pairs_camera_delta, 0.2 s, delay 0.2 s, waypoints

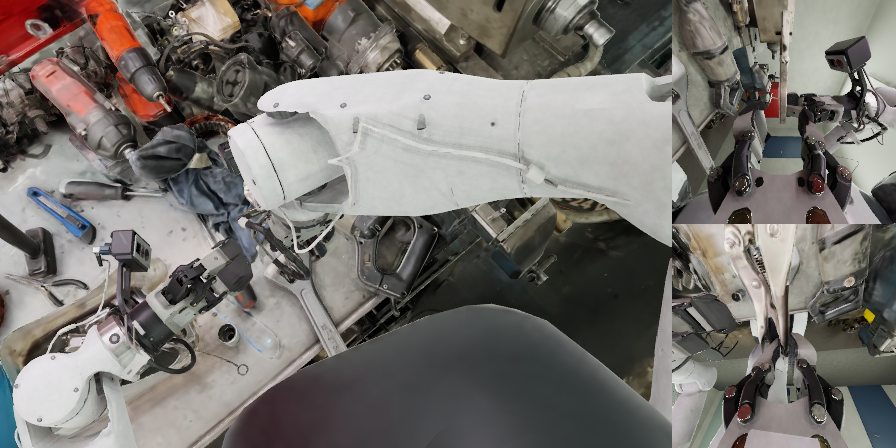R -38 22 745, -3 35 94, 87 -46 20, 11. L -126 39 743, 74 -63 23, -3 -36 -93, 41. Camera 941, 0 -33 -94

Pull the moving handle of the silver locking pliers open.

R: position x=+0 y=+0 z=-1 rotation rx=+0.0 ry=-0.2 rz=-0.1 grip=-11 | L: position x=+2 y=-1 z=+1 rotation rx=-0.4 ry=-0.3 rz=-0.1 grip=-1
